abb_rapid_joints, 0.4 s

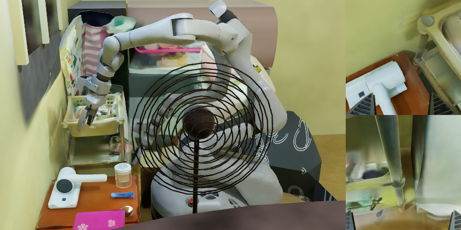R joints -67 1 0 -102 0 -55 0, 437 -218 -297, 51 2 -86, 0 -100 -2, 119. L joints -75 57 135 -95 -113 49 6, 615 272 103, 39 -17 -91, -41 -91 -1, 68. Base. Camera 312 1911 742, -4 -94 -34, -100 4 0
T_ROB_R: MoveAbsJ [-67.0,0.9,-0.2,-102.4,0.3,-54.7,-0.1], vmax, fine, tool0;
T_ROB_R: g_MoveTo 119.2;
T_ROB_L: MoveAbsJ [-74.7,56.5,135.2,-94.8,-113.1,48.6,6.3], vmax, fine, tool0;
T_ROB_L: g_MoveTo 67.8;
Set_base [0.0,0.0,0.0];

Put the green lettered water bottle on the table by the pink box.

T_ROB_L: MoveAbsJ [-76.6,51.1,131.3,-96.0,-118.1,53.3,9.3], vmax, fine, tool0;
T_ROB_L: g_MoveTo 69.0;
Set_base [0.0,0.0,-0.2];
